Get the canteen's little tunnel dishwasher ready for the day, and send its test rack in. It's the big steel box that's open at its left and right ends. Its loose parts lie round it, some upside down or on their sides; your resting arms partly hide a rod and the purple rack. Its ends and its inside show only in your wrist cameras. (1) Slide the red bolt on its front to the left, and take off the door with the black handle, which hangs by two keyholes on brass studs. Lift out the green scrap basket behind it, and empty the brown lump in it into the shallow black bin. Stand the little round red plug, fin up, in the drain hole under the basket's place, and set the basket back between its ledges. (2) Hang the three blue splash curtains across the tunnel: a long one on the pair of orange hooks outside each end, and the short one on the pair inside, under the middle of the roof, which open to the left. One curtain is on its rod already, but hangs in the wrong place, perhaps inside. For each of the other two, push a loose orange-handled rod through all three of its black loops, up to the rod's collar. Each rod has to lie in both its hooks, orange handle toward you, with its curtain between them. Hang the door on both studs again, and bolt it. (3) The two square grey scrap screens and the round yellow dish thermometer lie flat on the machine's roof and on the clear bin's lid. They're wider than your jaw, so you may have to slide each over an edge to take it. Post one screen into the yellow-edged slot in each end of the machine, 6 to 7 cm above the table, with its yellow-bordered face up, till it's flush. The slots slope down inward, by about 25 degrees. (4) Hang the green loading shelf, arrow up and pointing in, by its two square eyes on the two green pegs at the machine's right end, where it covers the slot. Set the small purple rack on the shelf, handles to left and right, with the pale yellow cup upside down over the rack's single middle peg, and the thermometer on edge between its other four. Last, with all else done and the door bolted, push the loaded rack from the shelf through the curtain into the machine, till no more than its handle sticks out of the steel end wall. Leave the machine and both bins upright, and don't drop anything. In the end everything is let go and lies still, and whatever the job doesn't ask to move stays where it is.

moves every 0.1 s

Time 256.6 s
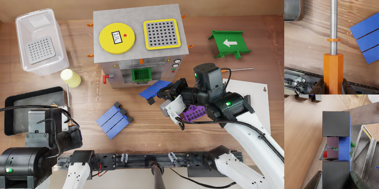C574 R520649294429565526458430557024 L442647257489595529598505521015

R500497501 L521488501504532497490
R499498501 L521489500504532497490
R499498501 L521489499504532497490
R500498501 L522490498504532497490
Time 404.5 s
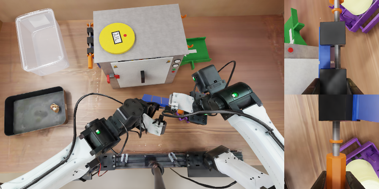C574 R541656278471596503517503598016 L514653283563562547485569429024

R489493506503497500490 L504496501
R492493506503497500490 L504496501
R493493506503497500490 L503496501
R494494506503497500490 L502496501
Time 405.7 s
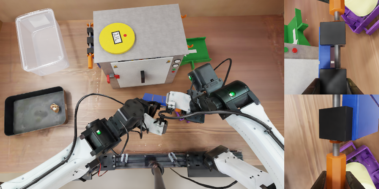C574 R539655279472596505516500599016 L515652283564560549487570430024

hold
hold
hold
L500501500500500501521
L500501500500500501521
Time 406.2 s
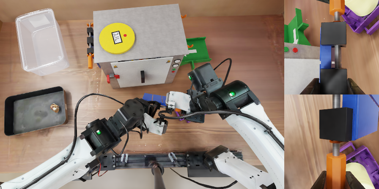C574 R539655279472596505514499599016 L515651284564560549488570430035

L500501499500500501517
L499503499
R502501500 L499503499
R502501500 L499503499
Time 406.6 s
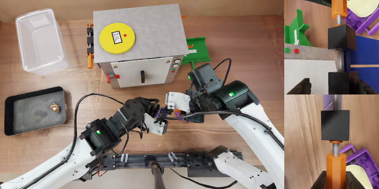C574 R538655279471596504513499599016 L515651283564560549488571430044

R502501500 L489494493
R502501500 L479486486499499500500
R502501500 L472474483
R502501500 L481474490502499496500
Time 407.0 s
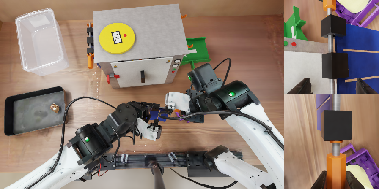C574 R538655279471596504513499599016 L510649279562562548486569429044

R502501500 L478477496497495495500
R502501500 L470482499492490495500
L472485500491490494500
R508493500499509502490 L473479500490489489500
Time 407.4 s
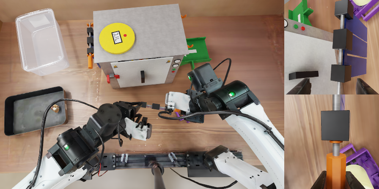C574 R538654279471596505515500599016 L499641278560561552496567425044

R514486500498516504490 L469480500487487488500
R512486499498515505490 L478486499489491490500
R510480498499516507490 L481484501489491489500
R511475497498518508490 L478484503486489489500
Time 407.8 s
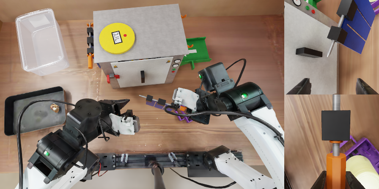C574 R543651279469595507531503595016 L489636279557562554513558420044

R515471495498522509490 L482478516485486487500
R514469495499523510490 L492475527486486485500
R513471494499523510490 L499480533485487486500
R512473495499522510490 L499484534484487486500
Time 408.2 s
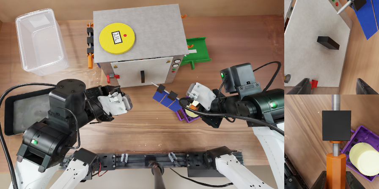C574 R549643277464592514554508584016 L485627289555562557533546418044

R508479496499516508490 L500488525487489489500
R507480496499516508490 L498487525488489488500
R508480496498517508490 L496487528487487488500
R507482497499515507490 L495486525489489489500
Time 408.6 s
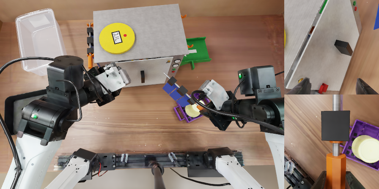C574 R553638276462590520569513572016 L484623300553563557548533418044

R507482499500515507490 L495487526488488489500
R508483500499517508490 L494487530487487488500
R507485500499514507490 L495489527489489489500
R507486503499515507490 L493491528488488489500
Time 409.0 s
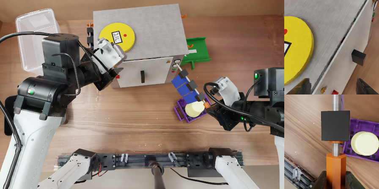C574 R557634276461588525579519558016 L482618310551564557560520423044

R508486506498517508490 L492490530488487488500
R507488506498514507490 L493490527490488489500
R507491511497515508490 L492494527488487489500
R509494516495516509490 L490493531487486488500
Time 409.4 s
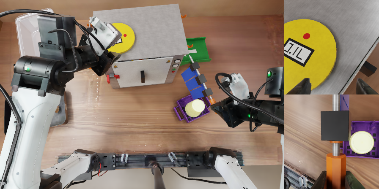C574 R560631279460587531587525543016 L480615320549565558571508430044

R507495515496514508490 L491494527490488489500
R508499522495514509490 L490498529489487488500
R510502530494515510490 L489497531487486487500
R508502526495512509490 L491497526489488489500
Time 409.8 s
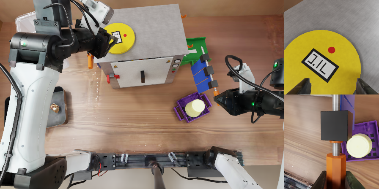C574 R563632286459586531590534526016 L477612331547566559580495441044

R503503530495509507490 L491502524489489490500
R498501534497507506490 L491503523490489490500
R497502542497507506490 L490501527490488489500
R493503542496504505490 L490506527489488489500
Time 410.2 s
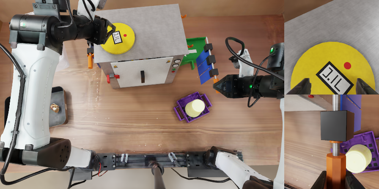C574 R564634298457585532590539516016 L475611340546567559586484451044

R490500542498502504490 L491508527488488489500
R488498543 L491509527488488489500
R491497531 L493508520491490491500
R491498531 L493510519491490491500
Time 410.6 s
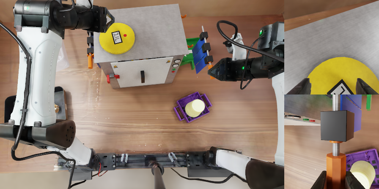C574 R562635310455584531590542514016 L473613348545568558589474462044

R491498536 L493510521491489491500
R490499542 L493512524490488491500
R493501532 L493515520490490492500
R495501527 L492513512492493495500
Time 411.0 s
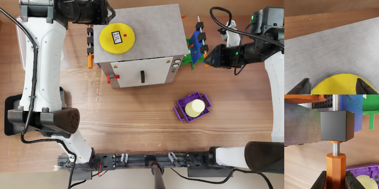C574 R559635322454584531589543514016 L473615354545569557589465472044

R496499525 L492508505495496497500
R495499525 L492504502497497498500
R495501522 L493505502498498498500
R496502518 L493507501497498498500
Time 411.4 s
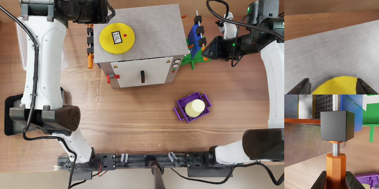C574 R558635328454583531589544514016 L473615355544569557590464474044

R497501515 L493507501497498499500
R498501514 L495507501497499499500
R497501514 L499506500
R497501513 L500505500
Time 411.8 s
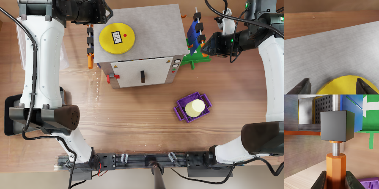C574 R557635332454583531589544514016 L471616355544570556590463477044

R497501513 L501503500
R498502510
R498502506
R498502504
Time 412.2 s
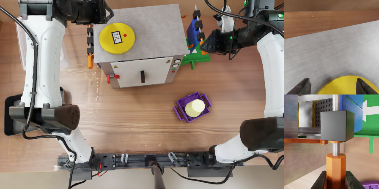C574 R557635334454583532589543514016 L471616355544570556589462476044

R498501504
R498502503
R498502503
R499503502
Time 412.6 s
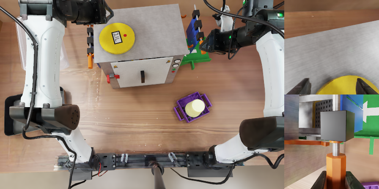C574 R556635334455584531589543514016 L471616355544570556589462476044

R500502502
hold
hold
hold
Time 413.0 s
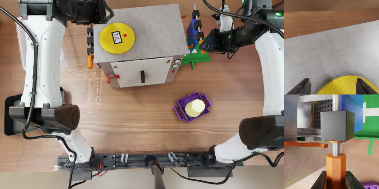C574 R556635335456584531590542514016 L471616355544570556589462476044

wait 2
R490501498499500500490 L500509500
R480502497498500499490 L500518499
R477504496497501500490 L500517497
R480505496497503500490 L500505493
